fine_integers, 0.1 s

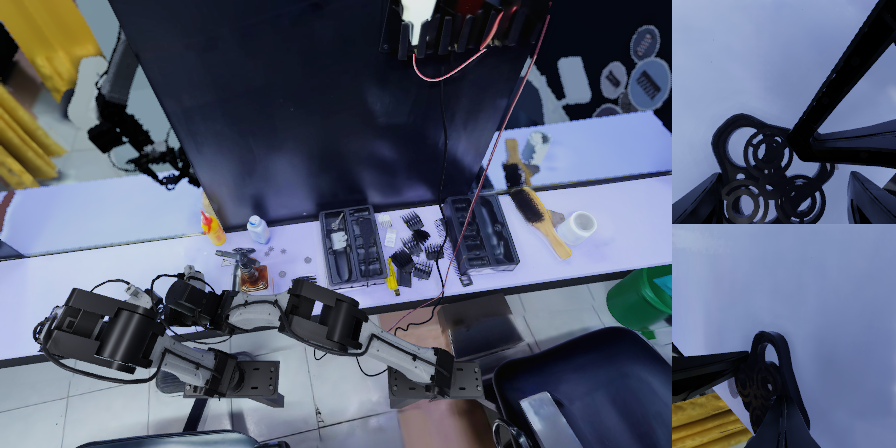R 148 397 16, 11 80 -59, 15 -60 -79, 0. L 132 426 17, 44 -32 -84, -59 -81 0, 61. Camera -110 -19 984, 46 1 -89, 0 -100 -1
14754,39685,1563,-22019,-990,-2045,0,13228,42641,1661,27104,-8796,8094,6120

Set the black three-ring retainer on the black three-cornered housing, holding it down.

14821,40068,3691,-21650,-1010,-2174,0,12078,44106,3080,27385,-8209,8165,6146
